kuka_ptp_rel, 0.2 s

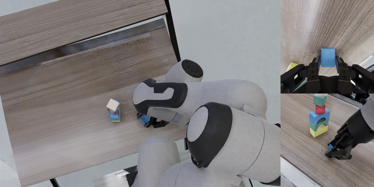R joints 77 -21 -113 -170 -5 153 -5, 219 -29 27, -18 47 -86, -93 -37 0, 32. Camera 46 40 1364, 19 -6 -98, -29 -96 0

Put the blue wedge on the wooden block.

PTP_REL {A1 -5.50, A2 0.95, A3 5.88, A4 -0.46, A5 1.12, A6 -1.71, A7 -0.17}
GRIP(0.2)
